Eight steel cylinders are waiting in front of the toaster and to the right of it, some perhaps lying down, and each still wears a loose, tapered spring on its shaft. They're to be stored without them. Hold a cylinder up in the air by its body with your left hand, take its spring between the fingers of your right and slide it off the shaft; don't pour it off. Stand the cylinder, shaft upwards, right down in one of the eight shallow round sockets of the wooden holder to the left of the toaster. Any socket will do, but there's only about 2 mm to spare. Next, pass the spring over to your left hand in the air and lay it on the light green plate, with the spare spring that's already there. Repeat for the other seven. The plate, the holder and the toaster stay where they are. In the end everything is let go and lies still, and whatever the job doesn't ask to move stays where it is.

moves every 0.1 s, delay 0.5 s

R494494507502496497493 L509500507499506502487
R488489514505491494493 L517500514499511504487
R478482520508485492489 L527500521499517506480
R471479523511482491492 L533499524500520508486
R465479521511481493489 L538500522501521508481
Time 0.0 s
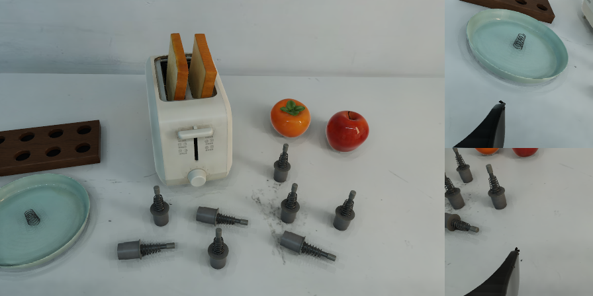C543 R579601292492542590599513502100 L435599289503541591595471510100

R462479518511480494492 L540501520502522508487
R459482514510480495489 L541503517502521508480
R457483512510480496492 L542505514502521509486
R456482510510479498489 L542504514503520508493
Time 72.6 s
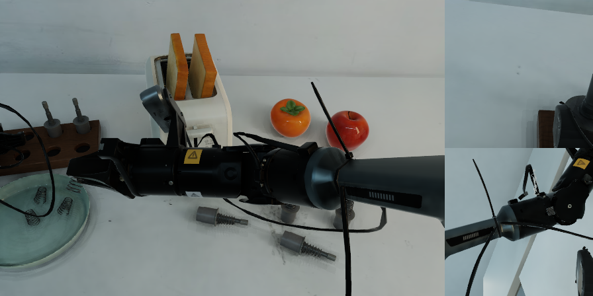C543 R456584328402516515521590538014 L392616385474536590596503527026

L500502499
L500502499
L500502499
L500502499
L500502499
L500502499
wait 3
R500501500 L500501499500500500514
L500501499500500500510
L502498491500500500507
L504491485
L509484482
L512477483504502501500
L518473481505503501500
L524470479505504502500
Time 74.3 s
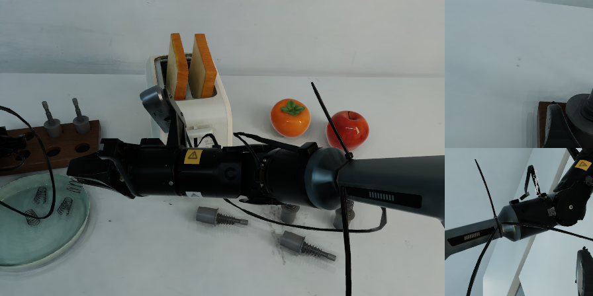C543 R456584328402516515521590539014 L393619383474539588596502528035

L528469477505504502500
L530469476505505502500
L529469475504505502500
L527470474504505501500
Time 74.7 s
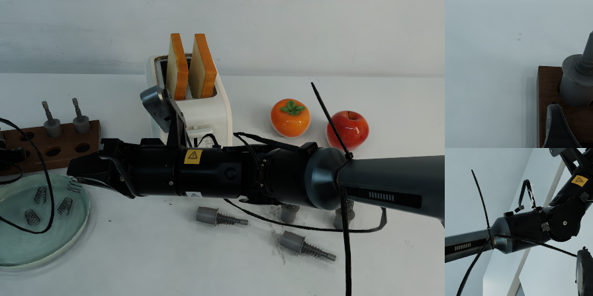C543 R456584328402516515521590539014 L395619375475542587596502527035

L527470474504505501500
L527472473504505501500
L527473472503505501500
L527475472503505501500
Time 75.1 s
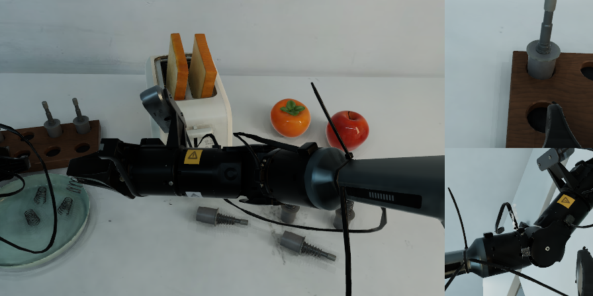C543 R456584328402516515521590539014 L404614365479543588597501523035

L527476472503506501500
L527476472502506501500
L527477471502506501500
L528477471502507501500
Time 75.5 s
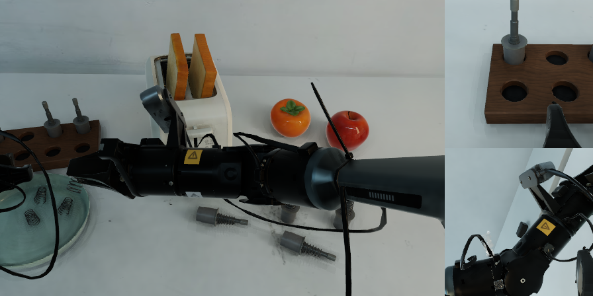C543 R456584328402516515521590539014 L412608355483543589598501518035

L527478471502507501500
L527479471501507501500
L528479472501508501500
L529480472501509500500
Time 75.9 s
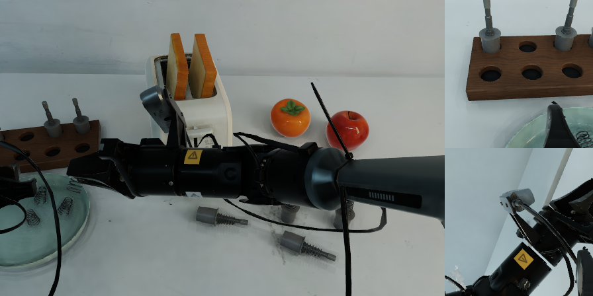C543 R456584328402516515521590539014 L421603345489544589599501512035

L529481472501509500500
L530481472500510500500
L531481472500511500500
L530481472499512500500
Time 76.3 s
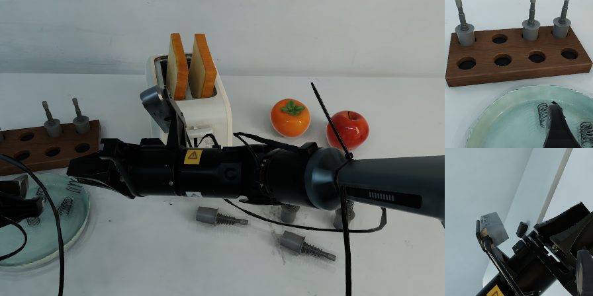C543 R456584328402516515521590539014 L431597333497546589600502502035

L532480475499513500500
L532480480499513500500
L524482489500509500500
L522481498502508500500
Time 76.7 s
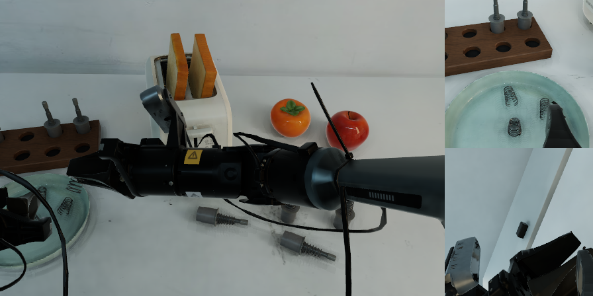C543 R456584328402516515521590539014 L440594325506548588600502492035

L522481503502508500500
L519484511503506500500
L514489515504503500500
L510492517504502500500
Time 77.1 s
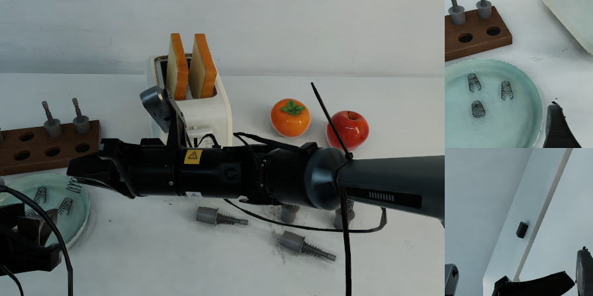C543 R456584328402516515521590539014 L449591317517553583598502479035

L508492515504501499500
L507489515505501499500
L507489514505500499500
L507488514505500498500
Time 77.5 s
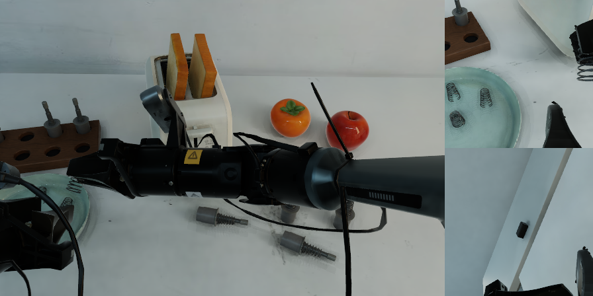C543 R456584328402516515521590539014 L453589318522554582596501473035

L507489514505500498500
L506489512505500499500
L505489510505501499500
L504488508505501499474
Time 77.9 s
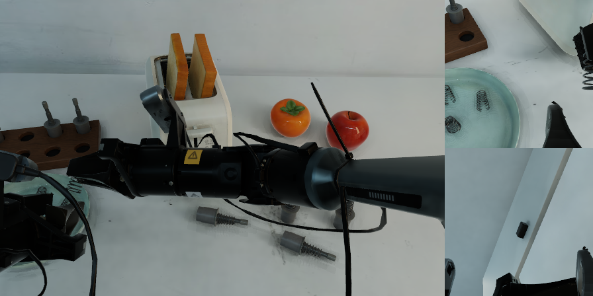C543 R456584328402516515521590539014 L455591321522555580596502473035

L504488507505500498474
L504488507505500498487
L503487507506500498500
L503488506505500499500
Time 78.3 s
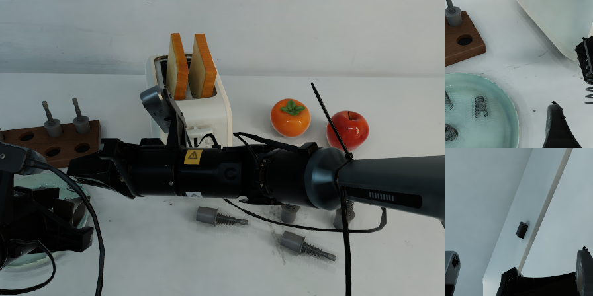C543 R456584328402516515521590539014 L455591323522555580596502472035

L502489506505500499500
L502489505504500499500
R499501499500500499516 L502490504504500499500
R499502498500500499516 L501491503503500499500
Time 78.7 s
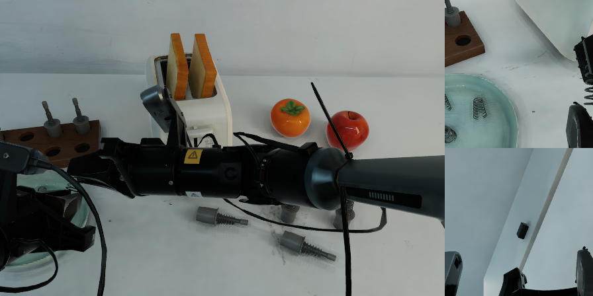C543 R456584329402516515521590538014 L456591324522555581596502472009

R499503498500499499509 L500493502
R500502501 L499505497
R501501503 L499510494496500501500
R501501503 L499510494496500501500
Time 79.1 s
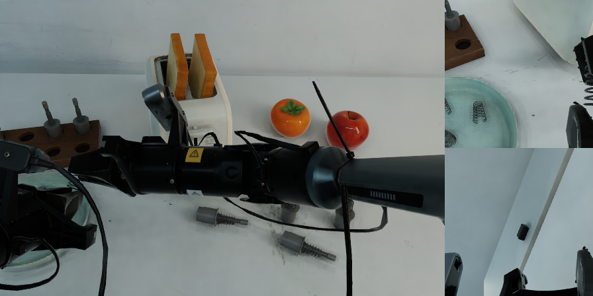C543 R456583329402516516521590538020 L456590324522553581596502472008

R501500503 L499508495497500501500
R501498503 L499506496
R501497502 L499505498
R500497502 L500503498
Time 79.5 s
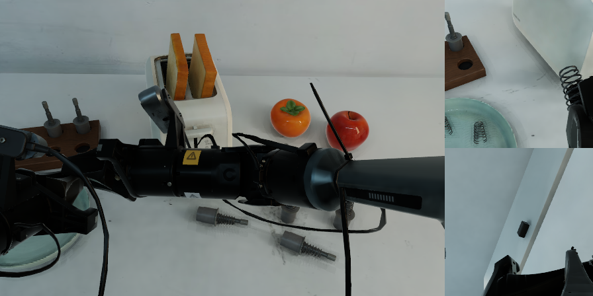C543 R455584328402516514521590539029 L457586326523549584596502472008

R500497501
R500497501
R500498501
R500498501
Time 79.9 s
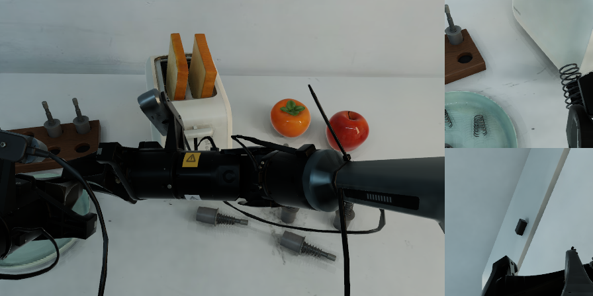C543 R455585328402517514521590538029 L456588325523551583596502473008

R500498501
hold
hold
hold
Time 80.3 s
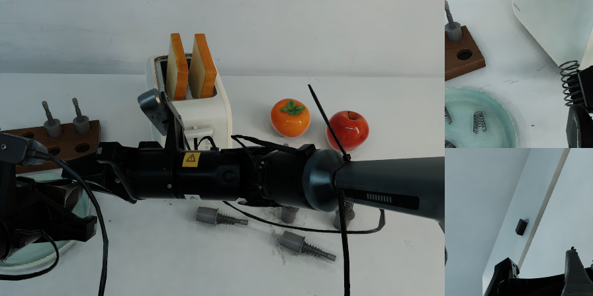C543 R455585328402517514521590538029 L456588325523551583596502473008

hold
R501499501500501500485
R501499501500501500485
R500500500500501500492
